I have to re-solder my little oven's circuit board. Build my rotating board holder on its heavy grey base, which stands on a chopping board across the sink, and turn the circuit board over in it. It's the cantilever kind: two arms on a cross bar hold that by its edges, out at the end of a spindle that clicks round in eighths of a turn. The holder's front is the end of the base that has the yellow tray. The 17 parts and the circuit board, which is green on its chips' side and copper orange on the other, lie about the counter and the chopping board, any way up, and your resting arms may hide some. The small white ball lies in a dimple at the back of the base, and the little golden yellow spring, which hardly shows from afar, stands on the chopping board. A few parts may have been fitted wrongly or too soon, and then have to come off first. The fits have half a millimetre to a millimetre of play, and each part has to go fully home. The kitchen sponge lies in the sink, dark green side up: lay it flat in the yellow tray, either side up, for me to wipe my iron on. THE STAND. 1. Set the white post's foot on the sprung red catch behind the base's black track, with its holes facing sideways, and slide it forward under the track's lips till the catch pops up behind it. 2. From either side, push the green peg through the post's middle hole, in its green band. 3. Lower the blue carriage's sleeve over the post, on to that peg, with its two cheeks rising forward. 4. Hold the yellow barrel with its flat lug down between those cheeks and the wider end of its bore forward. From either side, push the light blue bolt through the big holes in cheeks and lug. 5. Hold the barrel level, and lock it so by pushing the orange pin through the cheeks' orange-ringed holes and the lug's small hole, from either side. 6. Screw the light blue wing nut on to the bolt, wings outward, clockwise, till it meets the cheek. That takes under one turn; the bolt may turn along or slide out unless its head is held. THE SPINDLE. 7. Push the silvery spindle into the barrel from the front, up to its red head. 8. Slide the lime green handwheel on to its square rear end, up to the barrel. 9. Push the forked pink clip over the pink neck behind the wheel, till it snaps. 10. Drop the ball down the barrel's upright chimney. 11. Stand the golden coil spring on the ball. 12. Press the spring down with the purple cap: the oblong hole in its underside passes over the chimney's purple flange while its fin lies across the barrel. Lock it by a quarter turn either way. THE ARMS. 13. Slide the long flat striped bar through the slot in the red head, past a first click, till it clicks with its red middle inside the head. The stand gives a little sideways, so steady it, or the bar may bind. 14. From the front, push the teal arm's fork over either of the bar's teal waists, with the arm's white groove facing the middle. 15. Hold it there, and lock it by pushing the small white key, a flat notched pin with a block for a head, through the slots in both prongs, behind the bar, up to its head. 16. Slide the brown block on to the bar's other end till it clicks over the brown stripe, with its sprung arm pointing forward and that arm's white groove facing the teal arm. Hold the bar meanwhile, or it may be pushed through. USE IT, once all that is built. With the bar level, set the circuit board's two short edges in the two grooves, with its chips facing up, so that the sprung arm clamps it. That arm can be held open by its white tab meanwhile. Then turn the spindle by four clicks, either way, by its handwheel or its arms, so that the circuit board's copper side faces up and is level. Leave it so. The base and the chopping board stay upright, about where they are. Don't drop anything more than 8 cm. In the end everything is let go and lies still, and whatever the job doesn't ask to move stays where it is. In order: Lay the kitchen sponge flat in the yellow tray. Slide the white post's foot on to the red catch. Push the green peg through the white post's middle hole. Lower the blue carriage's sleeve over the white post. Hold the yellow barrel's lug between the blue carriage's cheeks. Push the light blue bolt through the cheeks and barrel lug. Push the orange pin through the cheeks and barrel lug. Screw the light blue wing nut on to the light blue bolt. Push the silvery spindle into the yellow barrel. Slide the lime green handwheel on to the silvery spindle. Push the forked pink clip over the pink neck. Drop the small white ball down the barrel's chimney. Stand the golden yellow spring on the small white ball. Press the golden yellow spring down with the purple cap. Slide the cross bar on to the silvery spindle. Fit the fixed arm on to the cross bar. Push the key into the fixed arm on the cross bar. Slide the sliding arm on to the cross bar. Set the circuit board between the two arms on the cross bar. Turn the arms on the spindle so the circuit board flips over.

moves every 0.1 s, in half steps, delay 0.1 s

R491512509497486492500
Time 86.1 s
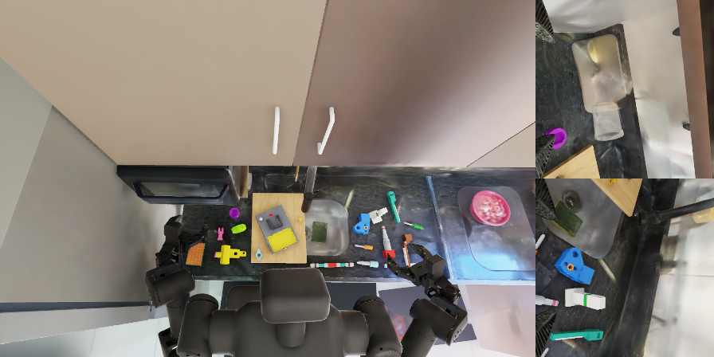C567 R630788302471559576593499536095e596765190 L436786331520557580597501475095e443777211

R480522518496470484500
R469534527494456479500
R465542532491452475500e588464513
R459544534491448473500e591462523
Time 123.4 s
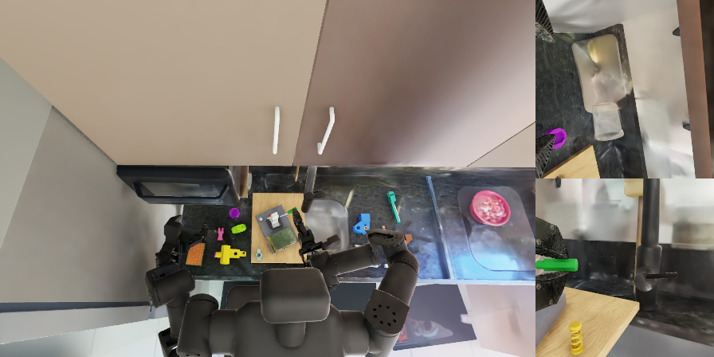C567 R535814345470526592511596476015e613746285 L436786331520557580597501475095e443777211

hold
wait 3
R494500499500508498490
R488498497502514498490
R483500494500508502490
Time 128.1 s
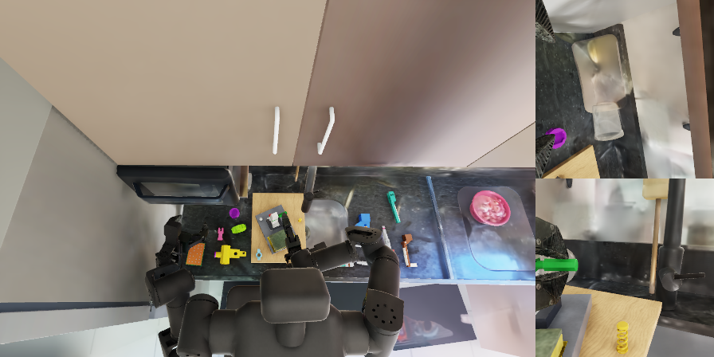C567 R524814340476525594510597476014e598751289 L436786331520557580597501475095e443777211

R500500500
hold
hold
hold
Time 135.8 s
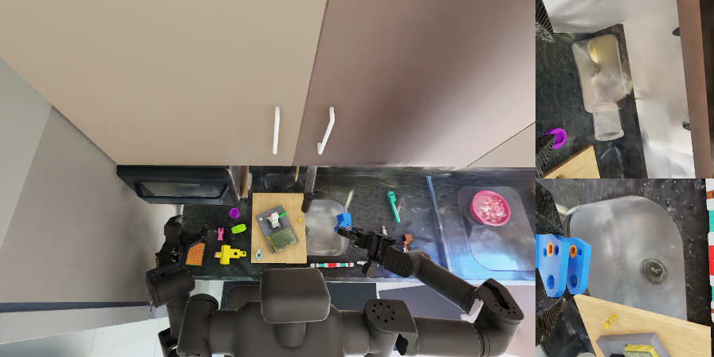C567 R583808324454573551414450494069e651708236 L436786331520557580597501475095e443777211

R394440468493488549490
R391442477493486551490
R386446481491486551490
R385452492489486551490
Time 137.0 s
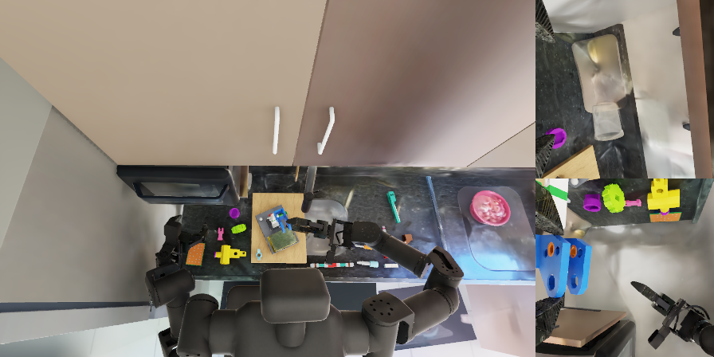C567 R521786324402506521494400500069e638737262 L436786331520557580597501475095e443777211

R485522508
R498516502
R500508500
hold
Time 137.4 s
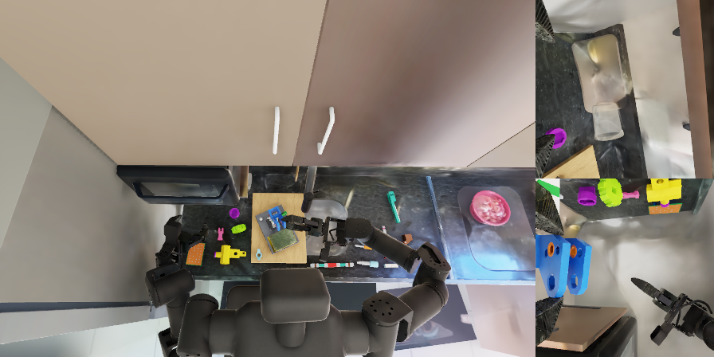C567 R517788326402502520498400502069e633741266 L436786331520557580597501475095e443777211

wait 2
R502506502
R502508502
R500508502
R500508500
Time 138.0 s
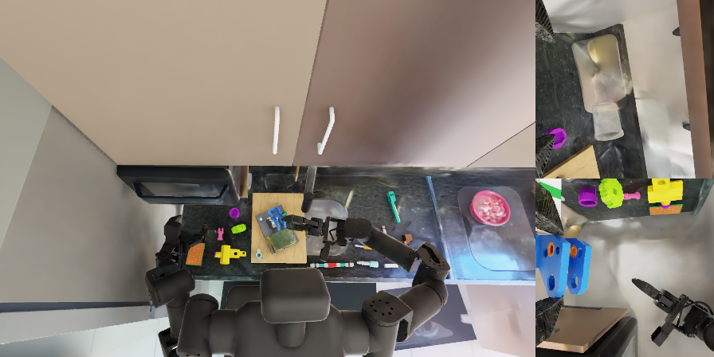C567 R517789327402502520498400501069e633742266 L436786331520557580597501475095e443777211

R500506500
R500506498
R500508500498502500490
R502510500
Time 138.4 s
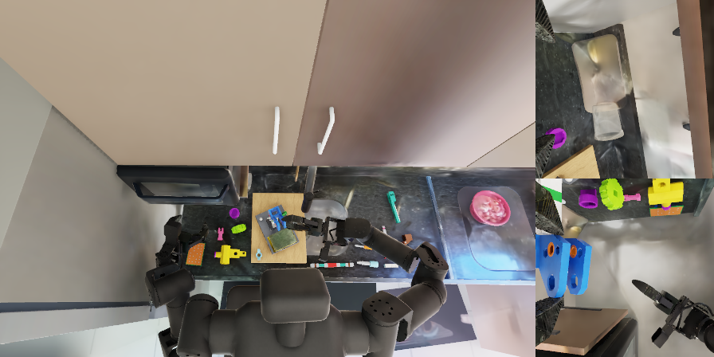C567 R517790327402502520498400502069e632742267 L436786331520557580597501475095e443777211

R502510500
R500506500
R500506500
R500508500
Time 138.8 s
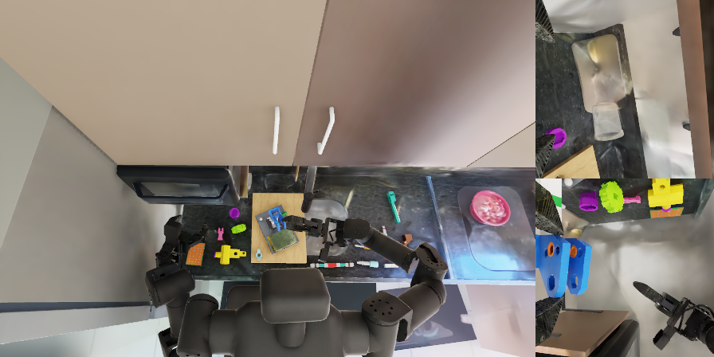C567 R518792327402502521498400502069e632743267 L436786331520557580597501475095e443777211

R500510500
R500510500
R500508500
R500508500
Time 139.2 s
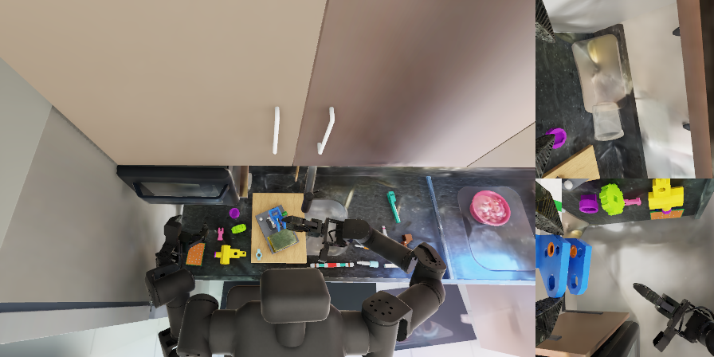C567 R518793327402502521498400502069e632744267 L436786331520557580597501475095e443777211

R500508500
R500508500
R500510500
R500508500
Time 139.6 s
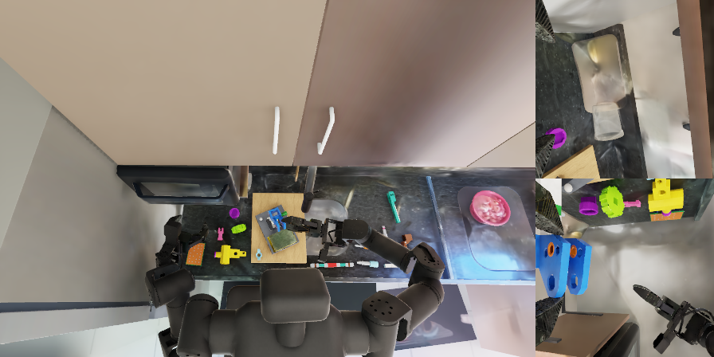C567 R518795327402502521498400502069e631744267 L436786331520557580597501475095e443777211

R500508500
R500508500
R500510500
R500508500
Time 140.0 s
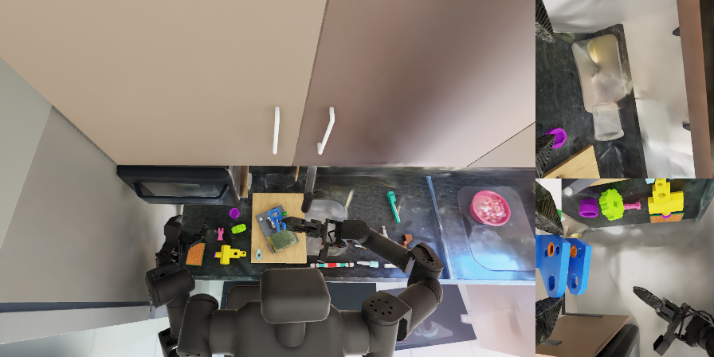C567 R518796327402502521498400502069e630745267 L436786331520557580597501475095e443777211

R500508500
R500508500
R500508500
R500508500
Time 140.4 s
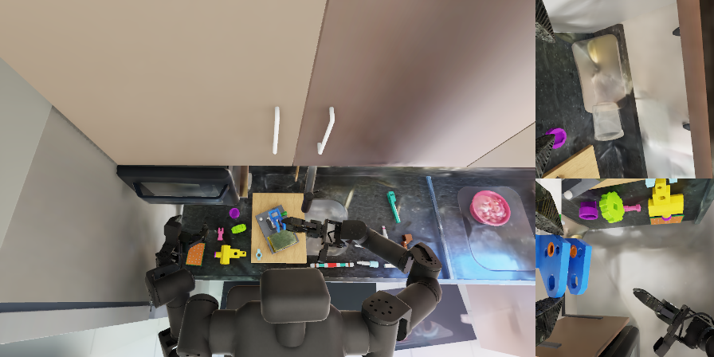C567 R518798327402502521498400502069e630746267 L436786331520557580597501475095e443777211

R500508500
R500508500
R500508500
R500508500
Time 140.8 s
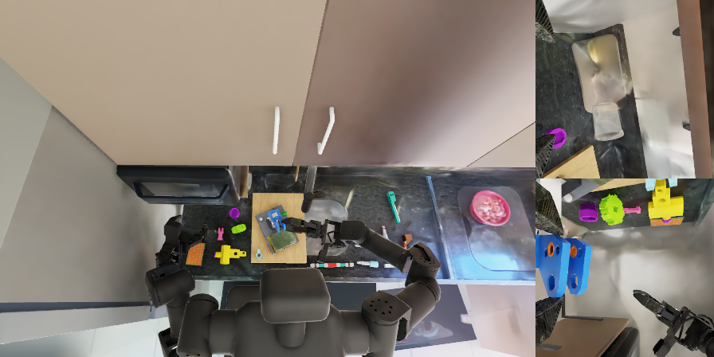C567 R518799327402502521498400502069e629746268 L436786331520557580597501475095e443777211

R500510500
R500510500
R500508500
R500506500
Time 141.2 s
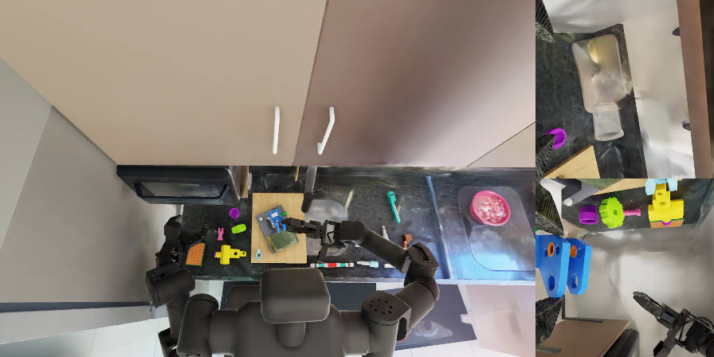C567 R518801327402502521498400502069e628747268 L436786331520557580597501475095e443777211

R500508500
R500510500
R500510500
R500508500
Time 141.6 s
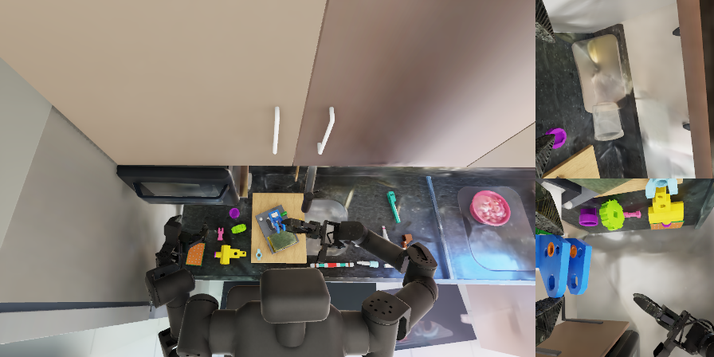C567 R518802327402502521498400502069e628748268 L436786331520557580597501475095e443777211

R500508500
R500508500
R500508500
R500508500
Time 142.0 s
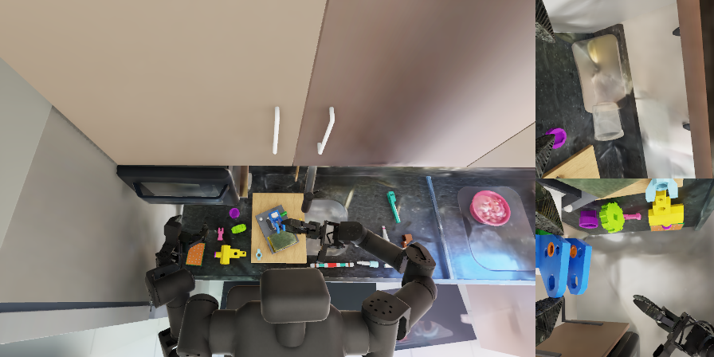C567 R517803327402502521499400502069e627748268 L436786331520557580597501475095e443777211

R500510500
R500510500
R500500500500500500490
hold
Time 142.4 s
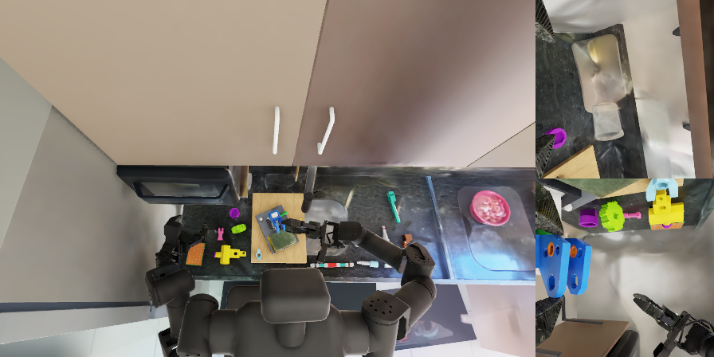C567 R518803327402501521499400502069e627748269 L436786331520557580597501475095e443777211

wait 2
R500502500500500500514
R500502500500500500514
R500500500500500500512
R500502500500500500507
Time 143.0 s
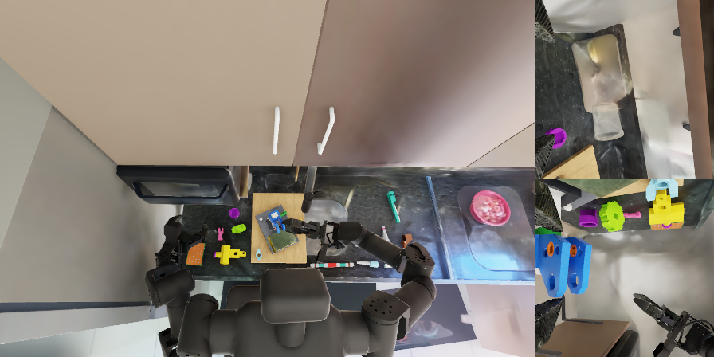C567 R517803327402501521499400502081e627748269 L436786331520557580597501475095e443777211

hold
hold
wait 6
R518498496
R535498492
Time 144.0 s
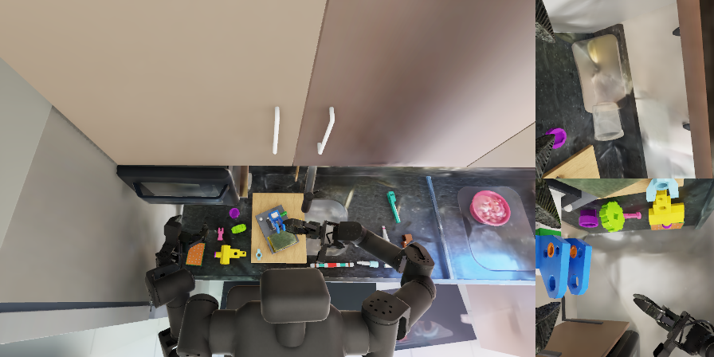C567 R518803327402501521500400502082e627748268 L436786331520557580597501475095e443777211

R555500486498502498500
R560500482494502499500
R555498464479506494492
R545496451465512491492
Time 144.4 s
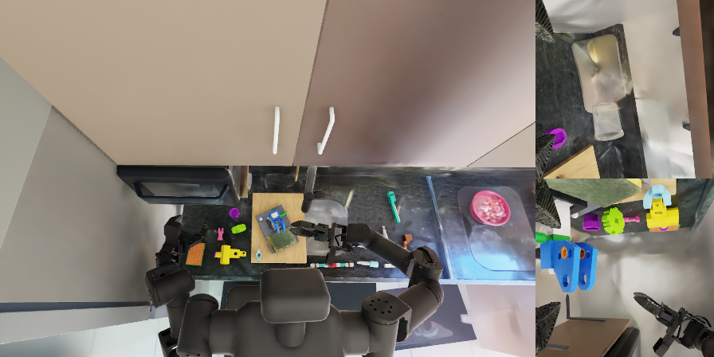C567 R528803323403504523498400508082e633743263 L436786331520557580597501475095e443777211

R522496437455514490488
R501500434451514489491
R469502435449512489490
R450506439449512489493
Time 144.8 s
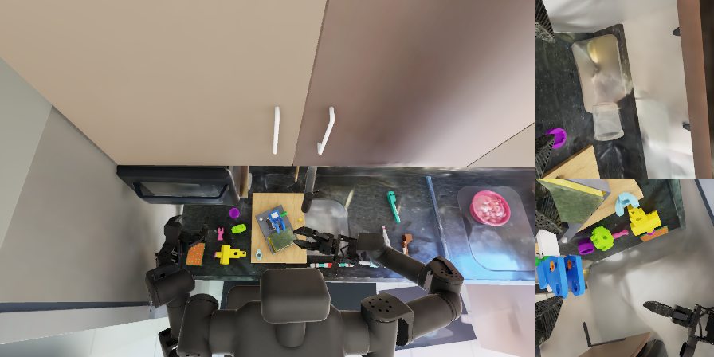C567 R529804312407521529492410542069e640738255 L436786331520557580597501475095e443777211

R420510446449512491491e498518480
R405514451449512489494e483540492
R391516457451510491492
R386516461453508493494
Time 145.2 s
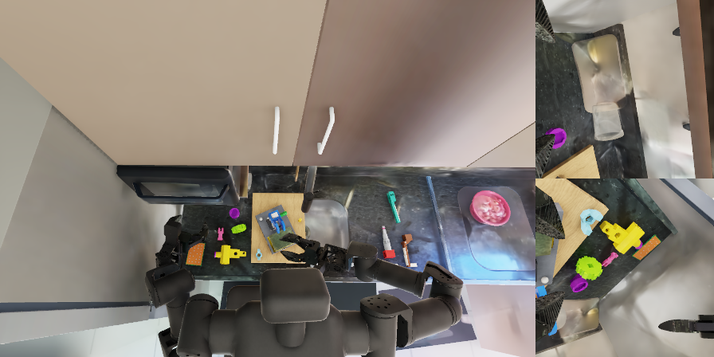C567 R513810303413541527490432573060e637743254 L436786331520557580597501475095e443777211

R385522473453510493492
R383526478453510493494
R392532485451510491494e401588530
R399534492451512491500e392582527
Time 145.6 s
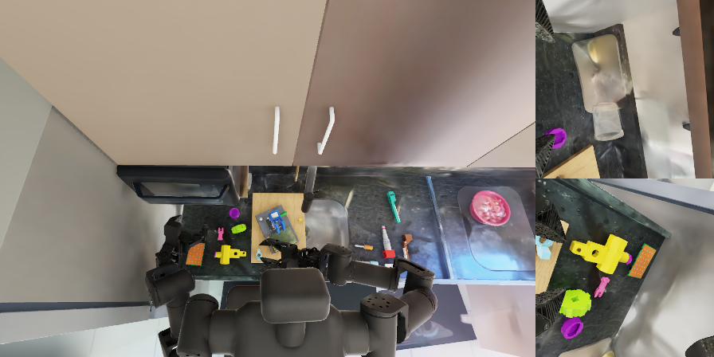C567 R493818299419557516492463592053e623757260 L436786331520557580597501475095e443777211

R418542500451514491500
R432546501451512489500
R457540510461512490500
R471524513473510495500
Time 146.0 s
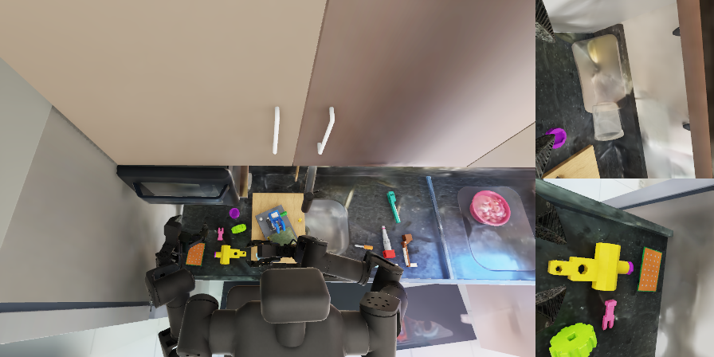C567 R480828298425567502500496600051e606767265 L436786331520557580597501475095e443777211

R489512509486504497500
R494502505
R498496504
hold
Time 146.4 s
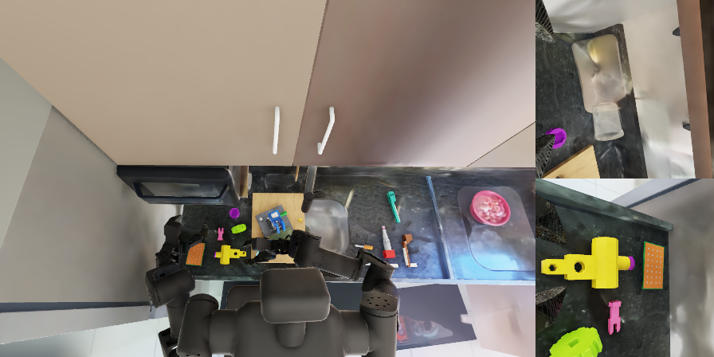C567 R479830299427568500501502600051e600769266 L436786331520557580597501475095e443777211

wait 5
R482516500
R464534502
R462536498
R466530497502502500500
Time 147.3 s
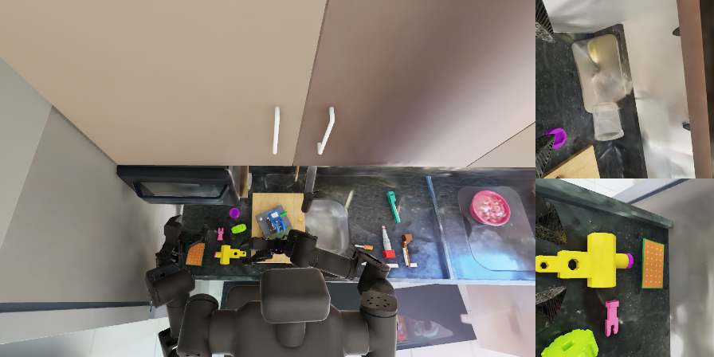C567 R474834300426568499501502600051e597770267 L436786331520557580597501475095e443777211

R474524499
R477520494
R488512497
R494506499
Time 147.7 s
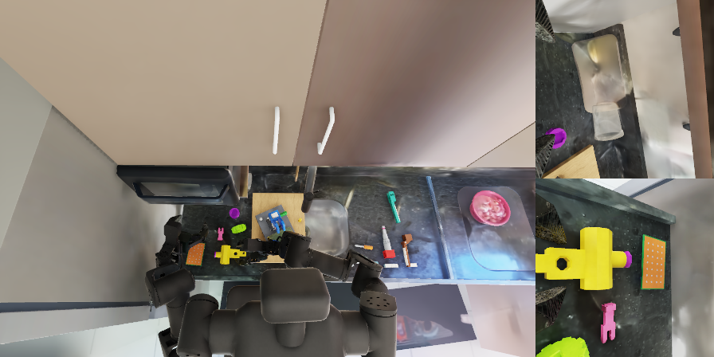C567 R470838300426567501502501600051e592772267 L436786331520557580597501475095e443777211

R498504498500500500460
R500502498500500500460
R500502498500500500460
R500502498500500500466
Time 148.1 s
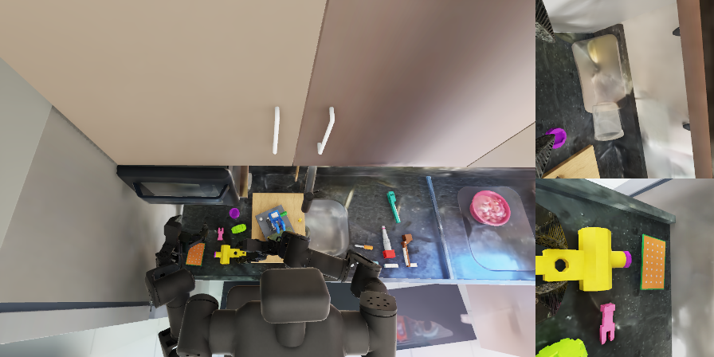C567 R470838300426567501502501600036e592772267 L436786331520557580597501475095e443777211

R500502498500500500465
R500502498500500500465
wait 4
R502486500
R502472500
R500446502
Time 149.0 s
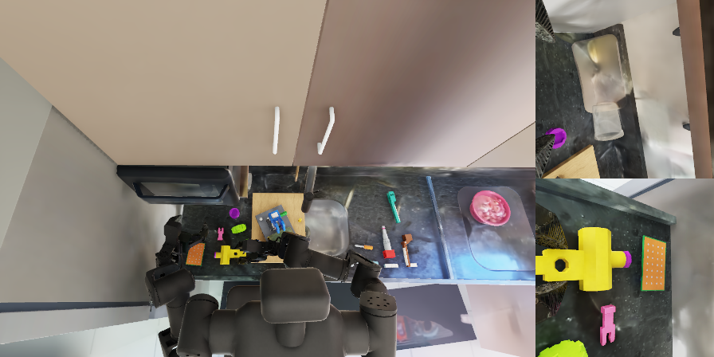C567 R470837299427568500502502600036e593772266 L436786331520557580597501475095e443777211

R499428506500500504490
R516412500494504519490
R536408494485506530490 Le487494493
R561414490478508536490 Le485494493
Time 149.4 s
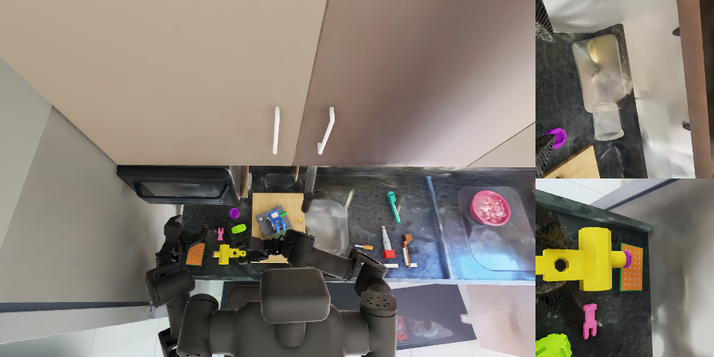C567 R473821298420559498503508600036e600770263 L437786332521556580597501474095e443777210

R567412487474510543490 L494500497
R573420487470512545490e579490408
R573424487470512545490e563490405
R571426489471512547490 L519510510503508510493
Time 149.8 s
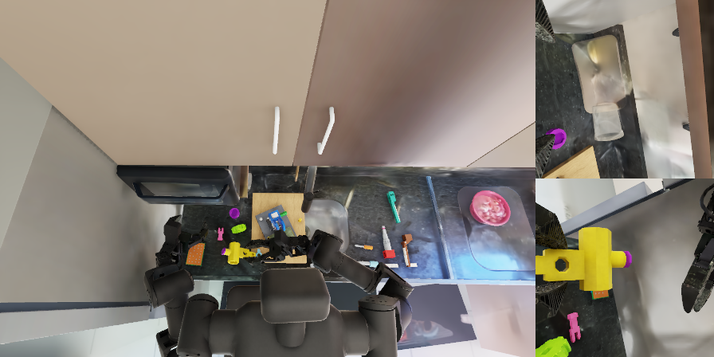C567 R483804295406533494503526597036e613768251 L436786331520557580597501475095e441776209

R569428491471510547490 L532520521506514521493
R570436493468510545490 L566530517511528531485e457466454
R568436493470510543490 L588530511516534535488e446454447
R560444494474510539490 L605524481519538530485
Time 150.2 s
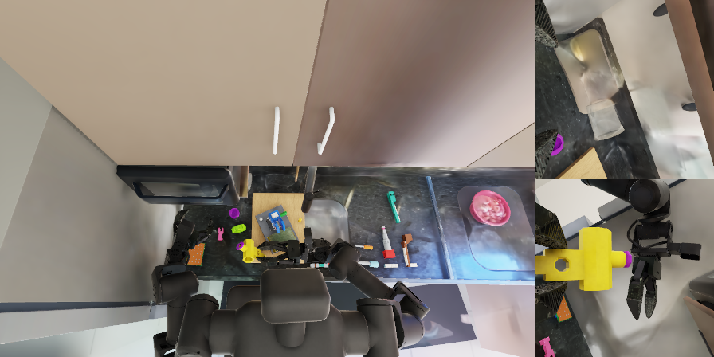C567 R496788293400498497496546589036e621766237 L443787336520553582591521464085e437772204

R552450497477508534490e501498448 L615512460525540526489
R534466499484506526490e496502462 L612498434530540517487
R520478502490506517490 L610488419531538511491
R510488501495502509490 L595482406533534505489
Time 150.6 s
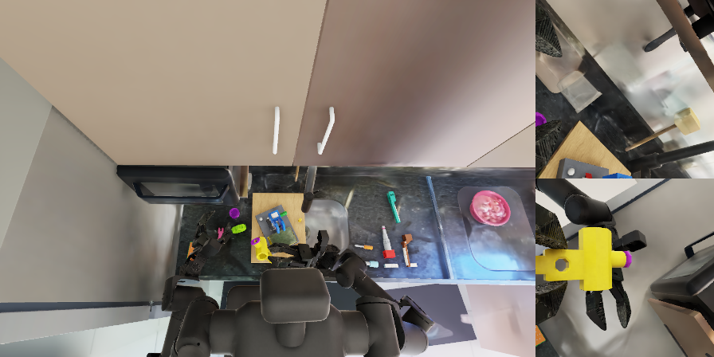C567 R505780292403476504489557581036e622765229 L468784327537536586570550449068e432757187

R504492502 L590474400532534499492
R502492504 L578472396532532499489
R502494504 L574466396536532496492
R502494504 L562468401534532495494
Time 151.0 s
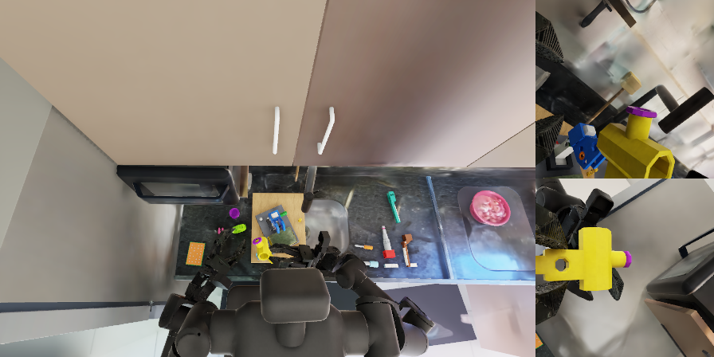C567 R505780291403475504489558581036e622765228 L484776310556515582559562448058e430745177

R502494504 L555470410532532495500
R500496502 L543470423530530497500
L534472434526528497500
L522478456520520498500
